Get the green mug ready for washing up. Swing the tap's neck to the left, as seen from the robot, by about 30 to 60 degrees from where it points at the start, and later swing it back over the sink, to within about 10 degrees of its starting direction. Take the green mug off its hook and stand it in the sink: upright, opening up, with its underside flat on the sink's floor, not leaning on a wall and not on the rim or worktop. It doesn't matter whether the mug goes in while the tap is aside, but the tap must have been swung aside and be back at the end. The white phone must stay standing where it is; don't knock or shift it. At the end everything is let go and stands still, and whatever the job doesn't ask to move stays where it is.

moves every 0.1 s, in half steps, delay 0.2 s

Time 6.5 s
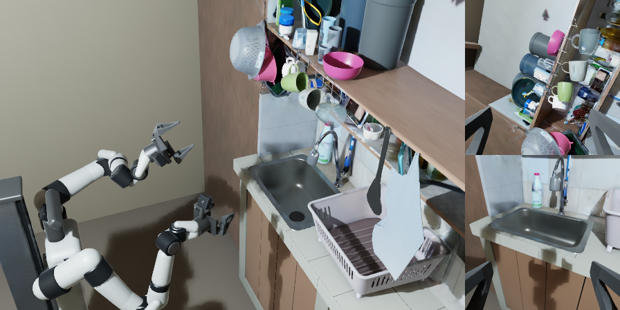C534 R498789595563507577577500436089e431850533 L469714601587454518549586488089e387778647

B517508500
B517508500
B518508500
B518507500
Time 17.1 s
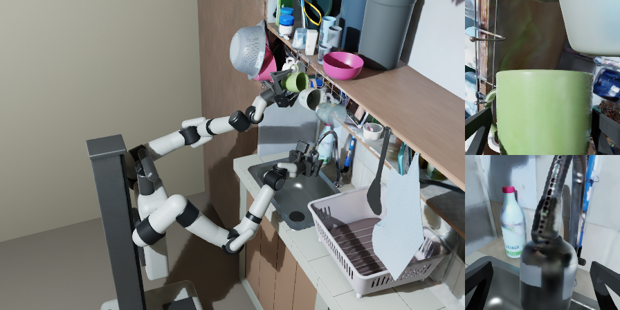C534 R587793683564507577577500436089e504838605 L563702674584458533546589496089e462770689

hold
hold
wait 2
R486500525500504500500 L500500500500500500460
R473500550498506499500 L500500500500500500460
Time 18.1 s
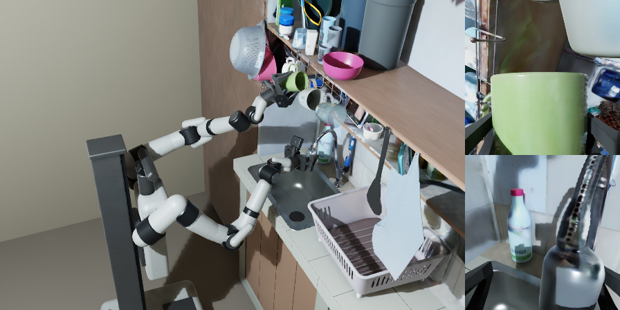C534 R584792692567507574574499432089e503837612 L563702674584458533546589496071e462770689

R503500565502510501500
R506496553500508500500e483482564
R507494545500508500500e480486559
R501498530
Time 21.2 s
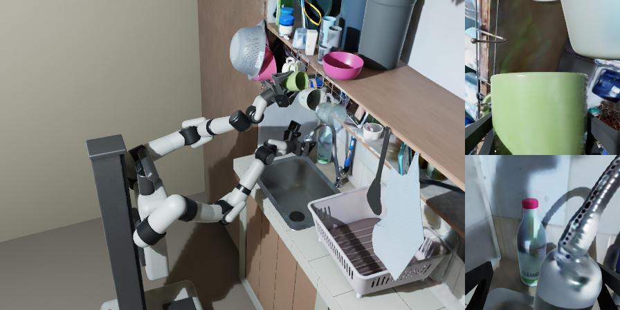C534 R585791714577507564564500423089e495831637 L563701674584457533546589496071e462770688

R470510450e490546486 L496488492
R470504450498496499500e493542485 L494498493
R477500442498488499500 L489502496
R484496434496482500500 L482504497
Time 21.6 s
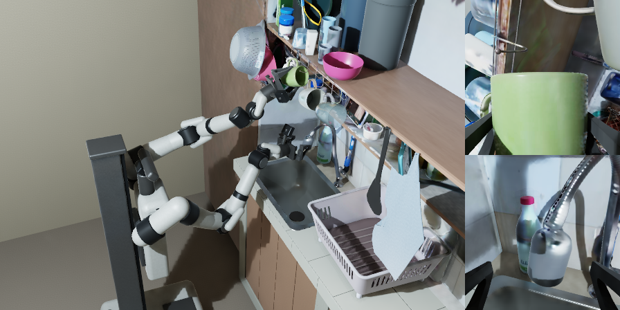C534 R578790705577507564564500423089e495839633 L563697673584456533547588496071e461768685

R497500450497490501500 L486504503
R503498448497490501500 L480504503
R490490447497480501500 L470506500
R499490446496488499500 L475502499
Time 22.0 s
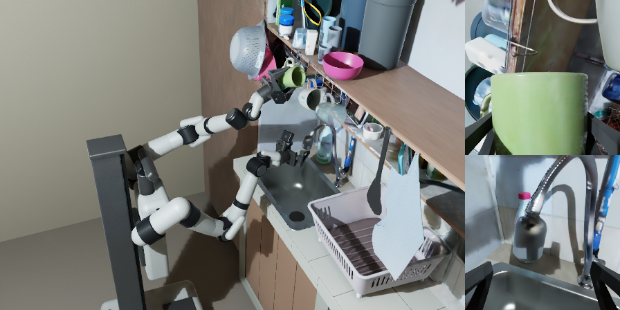C534 R575789694570508571571500429089e497843626 L559696671584456532548588497071e460768686

R499492446496488499500 L470500501
R485490449496478499500 L463506497
R498484448497488497500 L469504497
R500490449496490499500 L472526500497504503490
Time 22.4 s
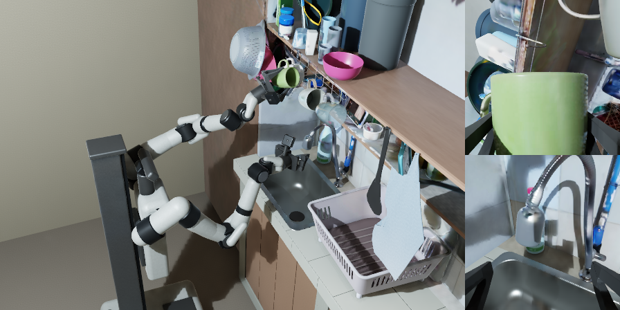C534 R573788685560510579579501439089e500843618 L553696670584456533548588497071e458767690

R487490450497480501500 L470556499496510505490
R497484445496488499500 L482554502497508507490
R498490448496488499500 L505564521493512508490
R486488452496480500500 L513574522490522509490
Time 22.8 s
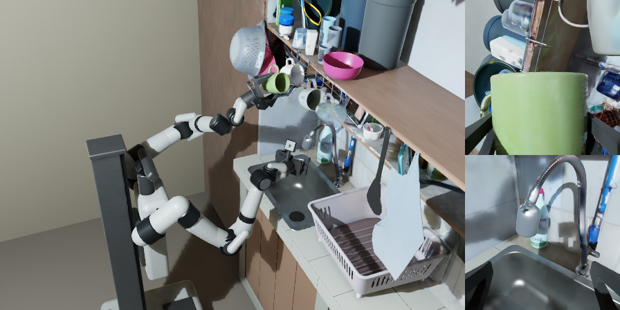C534 R573786673553510584585501447089e502842607 L545701665585456528547588494071e456768697

R497486445496488499500e507480434 L513570518491522507490
R496488447496488499500 L516570521492522510490
R492490448496484500500 L512572513493528508490
R501488445498488499500 L510562508493522506490
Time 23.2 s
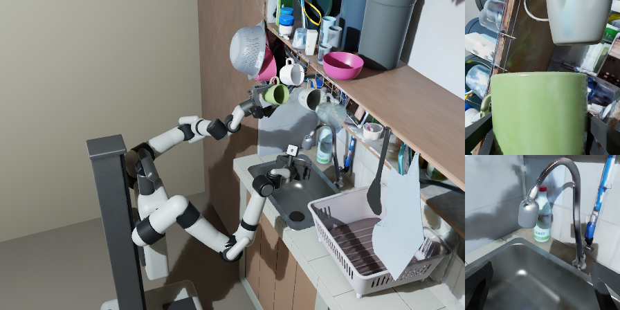C534 R570784664543512590590500457089e504840596 L546713667590461518542589483071e457777706

R495484456499490497500 L519568518493522508490
R482484461498488499500 L522576515492528510490
R488484463498492499500 L518562515493522506490
R487484472 L531568520492520510490
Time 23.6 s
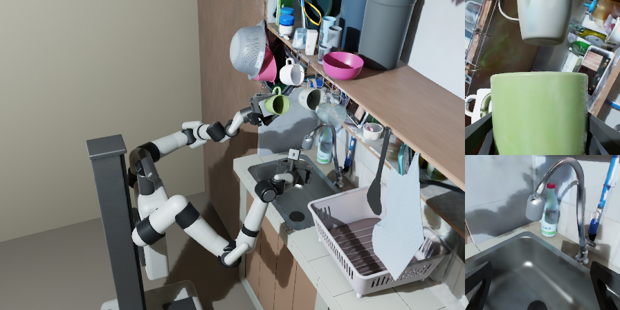C534 R568783655534513593594500465089e504837587 L548723667593464503535589473071e459789714

R480484480498496499500 L534566517491528507490
R482486480e497486473 L527554514493524506490
R479484488498496499500e496488475 L536564524493522508490
R481484489 L541564522493526508490
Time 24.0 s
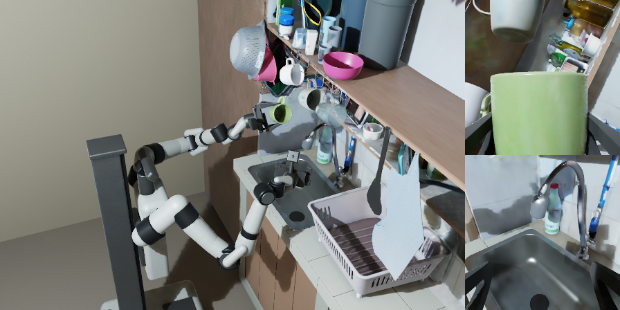C534 R566780650531514594595501469089e503835583 L553734669594467488527589463071e459802720

R483484489 L537556520493524508490
R479484492 L540566526491522512490
R479484494 L538570518492528510490
R481484493 L533560515493526508490
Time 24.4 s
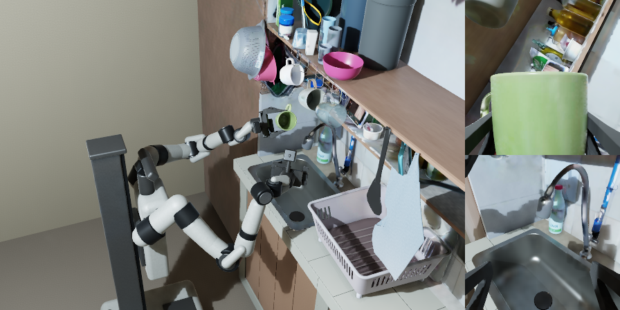C534 R562778648530514594595501469089e503834580 L559744672591468475518588456071e458813722

R480484497 L529568513492524510490
R478484500e500490489 L524574505492528510490
R480482501e499490487 L519568501493526508490
R491488507 L515570501493526508490
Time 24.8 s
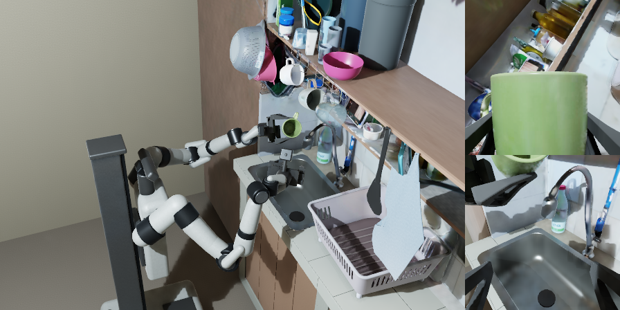C534 R559777647530514594595501470089e503833580 L565756675587470461507586450071e457821723

R499494515 L507574498491526507490
R499496525 L506580496491526507490
R500498528 L504578495493524508490
R502500522e501492496 L502568494493522508490
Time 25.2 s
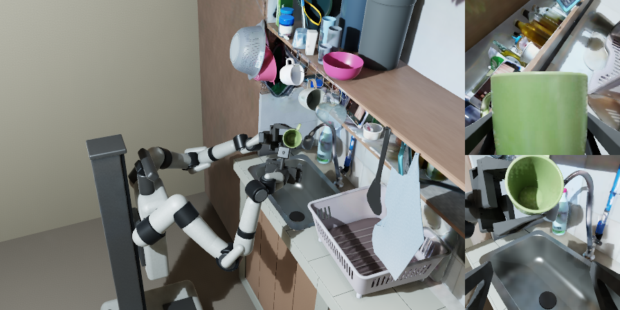C534 R557775648530514594595501469089e503832579 L567768675581471448496584447071e456829722

R507500515e499492491 L499554491493520506490
R505500515 L498540489494516504490
R507498509 L497532490496514505490
R505498510 L497528490496512505490
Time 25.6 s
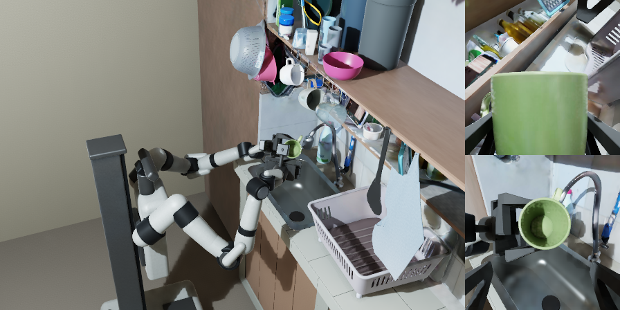C534 R557775652529514595595501470089e504832580 L568780676575472441487582444071e455835722

R504496508 L496520492497510503490
R507498511e499492487 L496512492497506501490
R508498514e499490487 L496506492
R507502515 L495504492
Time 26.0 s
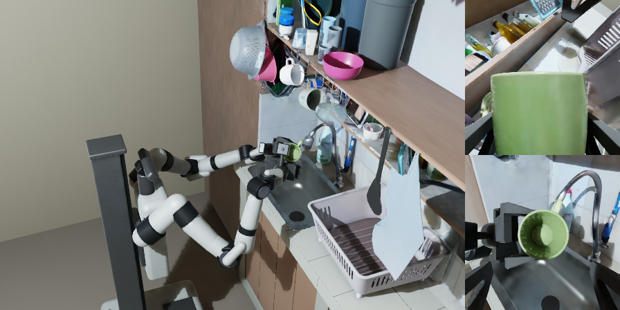C534 R557775653530514594595500470089e504831580 L568785676573472438483581444071e455836721

R507498515 L495504492
R506498517 L495502492
R505498510 L495502492
R505496504e499494491 L496500494
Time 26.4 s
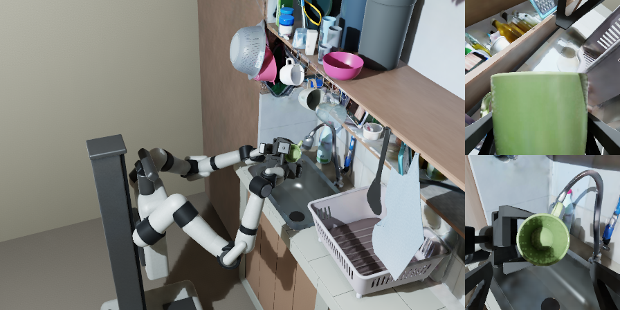C534 R558776656530515594595500470089e504830580 L568785676573472438483581444071e455837721

R505498504e499494491 L498502495
R503500503
hold
hold
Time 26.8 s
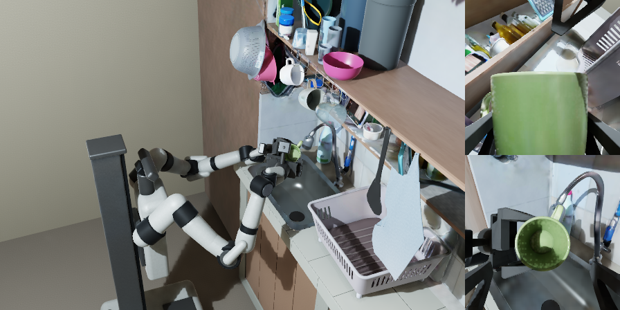C534 R558776657530514594595500470089e504830580 L568785675572472437483581444071e455837721

hold
hold
hold
hold
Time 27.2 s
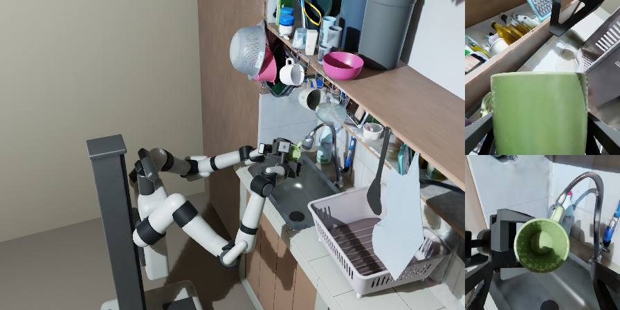C534 R559776657530514594595500470089e504829579 L568785675572472437482581444071e455837721

hold
R507510528
R515518552
R514518548
R514512537
R515508533
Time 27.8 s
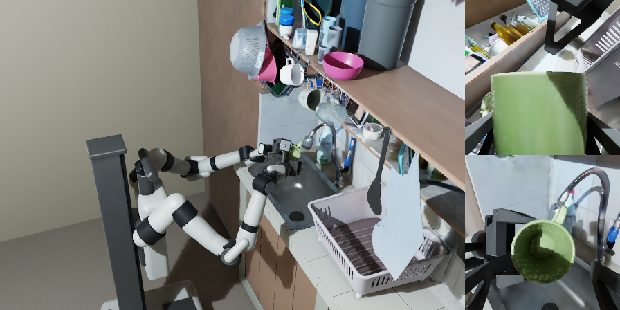C534 R560779663529515594596500470089e504829581 L568785674572472437482581444071e455837721

R511514538
R508508524
R508504518
R507504515
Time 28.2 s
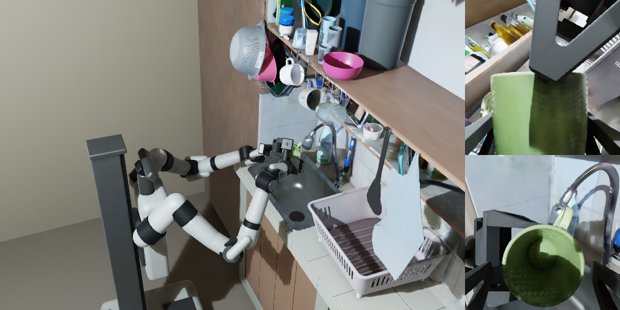C534 R562781670529515594596500470089e505830585 L568785674572472437482581444071e455837721

R506508517
R508506514
R508506514
R506506513
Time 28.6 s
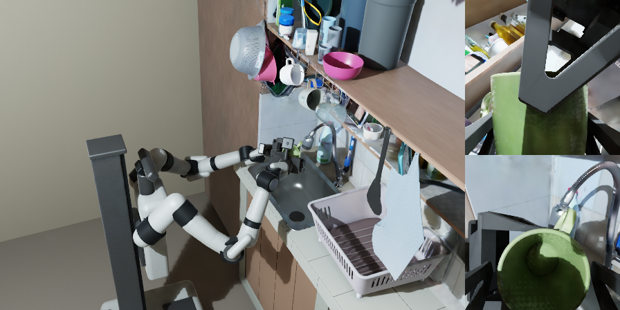C534 R563782673529515594595500470089e505830586 L568785674572472437482581444071e455837721

R505504515
R505502510
R502500505
hold
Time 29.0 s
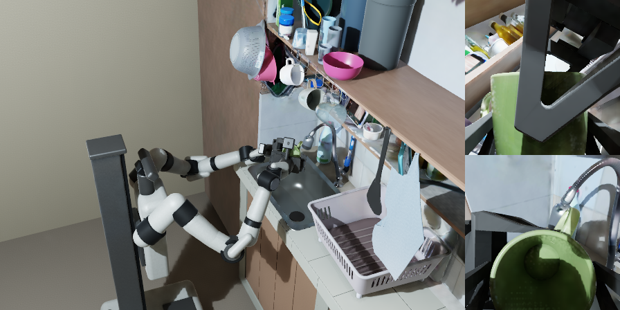C534 R564784675529515594595500470089e505831588 L568785674572472437482581444071e455837721

hold
hold
R502498501501502498460
R500498500501502498460
R500500500500500500460
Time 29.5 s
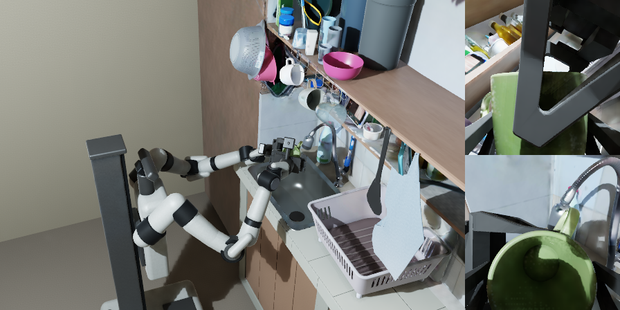C534 R564784675530515594595500470083e505831588 L568785674572472437482581444071e455837721

R503500499500500500460
R503500499500500500460
R500500500500500500460
hold
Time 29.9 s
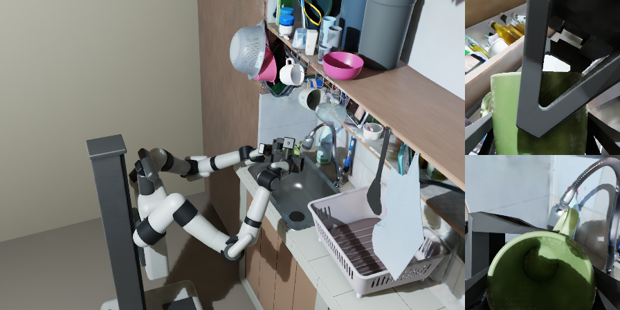C534 R565784675530515594595500470072e505831588 L568785674572472437482581444071e455837721

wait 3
L500500500500500500520
L500500500500500500520
L500500500500500500519
L503502503499500502505
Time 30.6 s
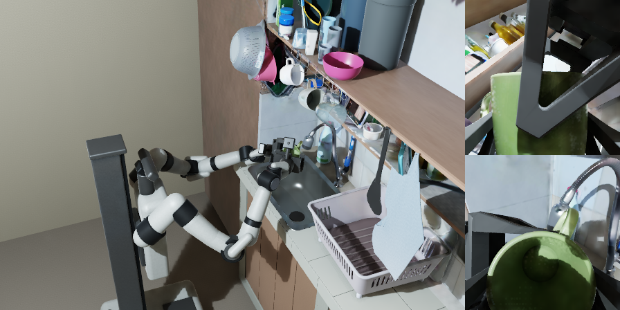C534 R565784675530515594595500469072e505831588 L567785674572472436482581444077e455837721

L503502503
L503502503
hold
L480510520
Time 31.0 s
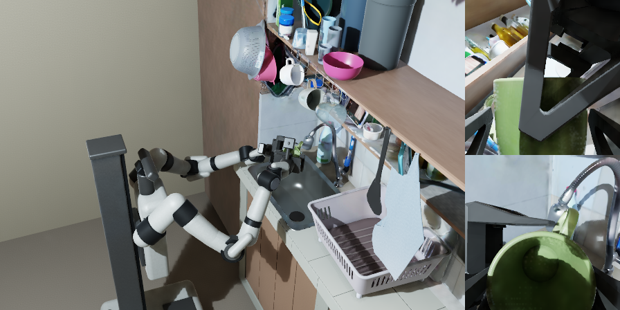C534 R565784675531515594595500469072e505831588 L567785674571471436482581444088e454837721

L458516538
L450528554
L453542557
R511528498485502505490 L459538553
R526556495472506513490 L465528549
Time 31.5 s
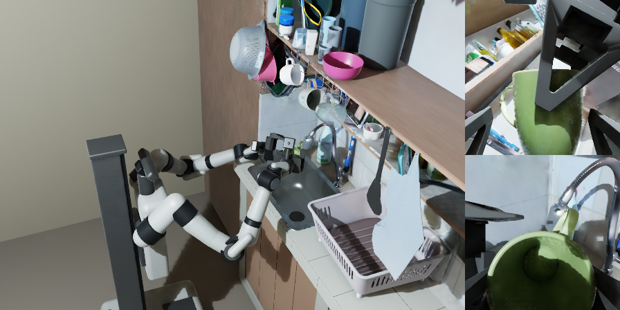C534 R565784675531515594595500469072e505830588 L559785680571470436483580443088e448839725

R522544493476506508490 L482520532
R528536489476508506490 L492516527
R529546490469506508490 L495510530
R522534491476506506490 L496508526
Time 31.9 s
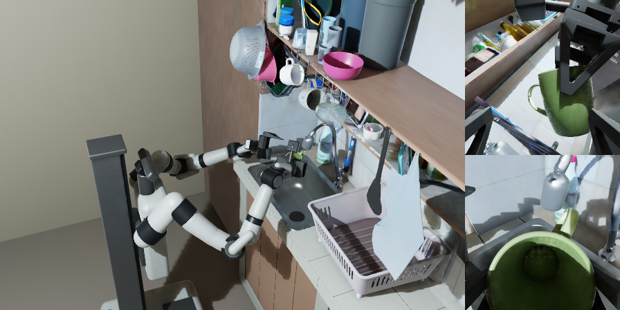C534 R568793676530529591594503467072e506826587 L554789688571471436482580443088e441841729

R527534485476508506490 L503512537497496507500
R535546486469508508490 L503514548494496511500
R526534488476506506490 L503512542496496509500
R524534488478506507490 L512514530492494516500
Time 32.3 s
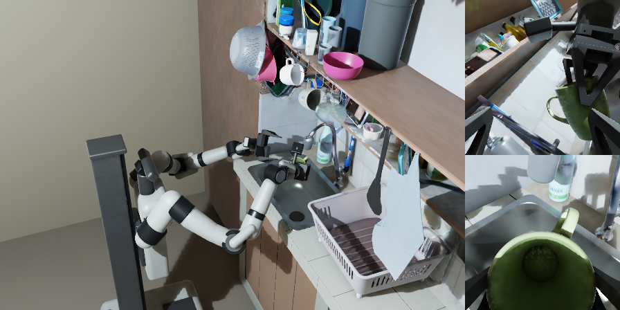C534 R572803675530547583593503465072e507819587 L552788692571470436481580442088e439841730

R530544488471508508490e496438511 L519512524485494524500
R526536488474506505490e496444509 L515510518487494518500
R519532490480504503490 L510504514488496515500
R522538491480506503490 L513500518487494518500
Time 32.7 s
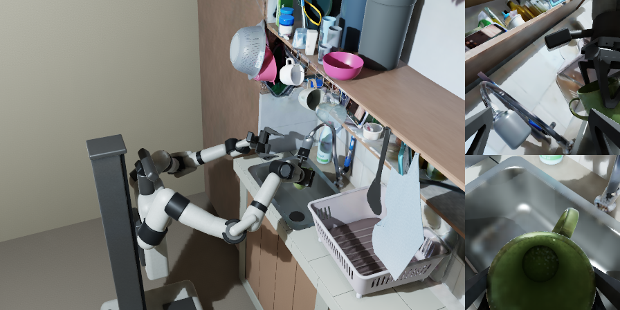C534 R576815675527564571592504461072e507809589 L555790699577474441475572436088e438840732

R522554493476506506490 L516500521487492518500
R513564500478504507490 L513496518487494517500
R510560502479502505490 L513498518487494517500
R509560504482502504490 L512498519487492517500
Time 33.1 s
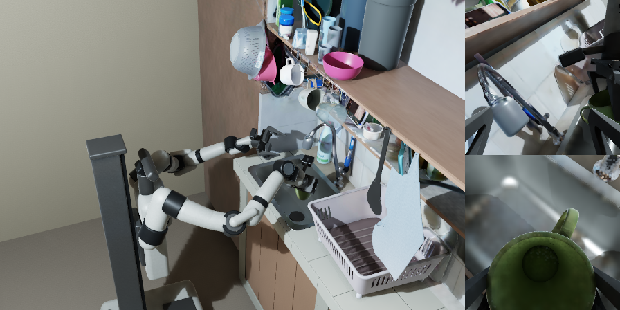C534 R580826672526576560590503457072e506804593 L558791701581479445468562429088e438838732

R510540502487502501490 L509496516491494512500
R507542503489502502490e498492523 L510496514491494512500
R508552501487502501490 L513500518487494517500
R507564503484502503490 L514498520485492518500
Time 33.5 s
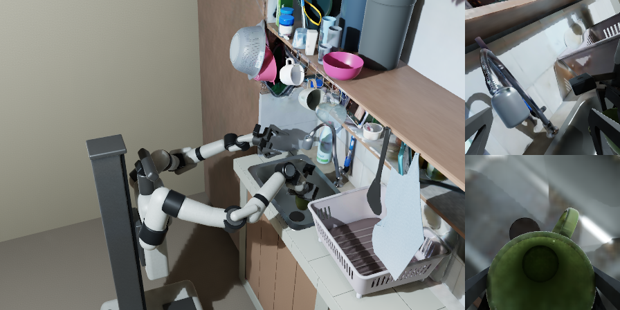C534 R581838673523583550589502455072e506804599 L560791703584483449464553423088e438836733

R507542505491502501490 L509496516492494510500
R505544504496500500490 L511496517491494512500
R506552500 L516502519485494518500
R507562498496500499490 L516498521485492518500
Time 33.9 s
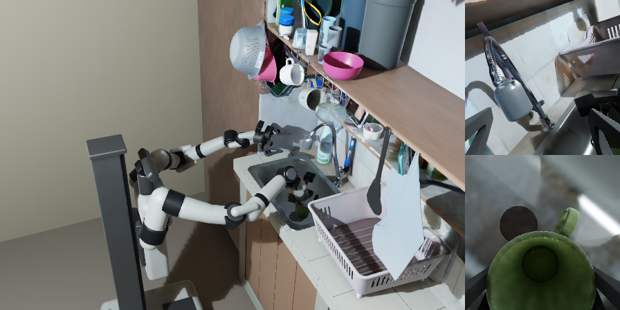C534 R581849673521588543589501454072e506805604 L562790705587489452461543419088e439834733

R505546493 L508496512492494510500
R505532498 L511496515489494513500
R509522499 L518500522485492518500e520492493
R507526498 L516498521485492516500
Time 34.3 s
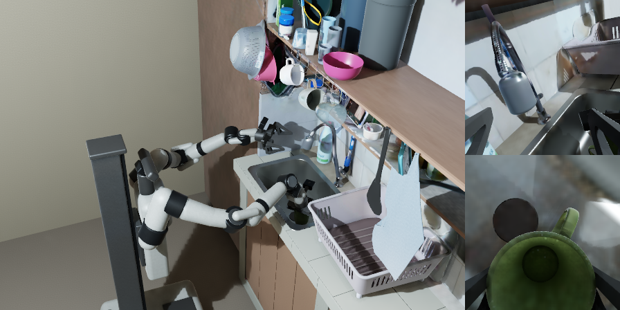C534 R581859673519589542589502454072e506810604 L564790708589494455459532415088e441831733

R504526500 L515496516485494516500
R504520500 L515500516484494520500
R506512502 L514496520487492518500
R506506500 L508494512492494510500
